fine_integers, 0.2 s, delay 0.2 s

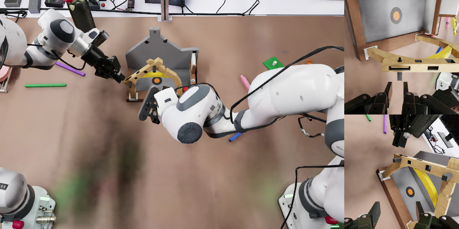R 353 41 205, 70 29 -65, 71 -43 56, 61. L 467 193 180, -32 -68 -66, 1 -69 72, 21. Camera -188 0 1147, 45 -2 -89, -1 -100 1
35321,4098,20493,22046,15658,12054,6056,46690,19297,18008,23117,-1433,-3852,2100

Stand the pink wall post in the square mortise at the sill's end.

35313,4074,20491,22053,15646,12061,5975,46849,19485,18490,23326,-1487,-3856,2128
